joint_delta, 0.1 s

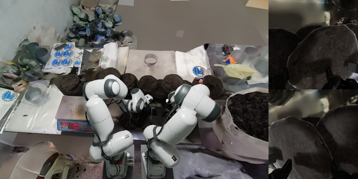R joints -54 24 20 -147 30 148 -50, 327 -272 126, 0 48 -88, -25 -85 -46, 80. L joints 25 41 -45 -146 5 172 -9, 350 -145 124, -17 -43 -89, -11 -89 45, 77. Camera -189 16 1408, 53 -1 -85, -1 -100 0

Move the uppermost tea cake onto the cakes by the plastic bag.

R518530500509493481498499 L481538494522496507497499
